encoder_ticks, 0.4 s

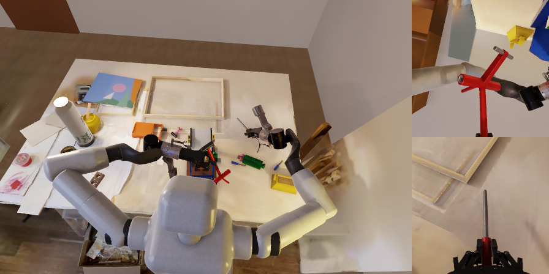R joints 64 57 -62 -87 73 47 5, 603 -247 87, 65 36 -67, 48 -88 0, 14. L joints -119 53 121 -118 69 -1 40, 289 -60 292, -16 -98 -9, 95 -13 -27, 11. Camera -195 -36 1152, 57 1 -82, 6 -100 3
2779,2692,1345,1060,2874,2583,2100,14,696,2655,3420,704,2831,2042,2502,11

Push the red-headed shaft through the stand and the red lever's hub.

2779,2692,1345,1060,2874,2583,2100,2,665,2611,3434,661,3084,2047,2518,0
